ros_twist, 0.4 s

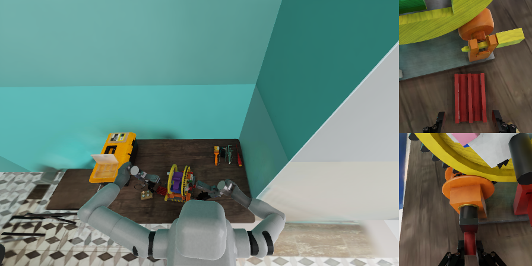R 279 32 33, -10 73 -68, 95 -13 -28, 15. L 365 330 55, -16 -48 -86, -94 33 -1, 66. Camera -48 -1 1192, 64 1 -77, 0 -100 -1

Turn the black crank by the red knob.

right_twist: {linear: {x: 0.009, y: -0.001, z: 0.000}, angular: {x: 0.00, y: 0.00, z: 0.00}}
right_gripper: {position: 0.000}
left_twist: {linear: {x: 0.000, y: 0.000, z: 0.000}, angular: {x: 0.00, y: 0.00, z: 0.00}}
left_gripper: {position: 0.066}
